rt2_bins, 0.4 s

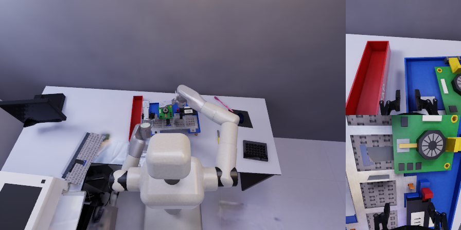R 529 -74 122, 13 1 -99, 99 3 13, 70. L 534 157 113, 83 3 -56, 4 -100 0, 27. Camera -182 1 1288, 51 -1 -86, -3 -100 0

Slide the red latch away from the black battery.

0 128 126 126 128 127 127 0 128 128 123 128 128 128 190
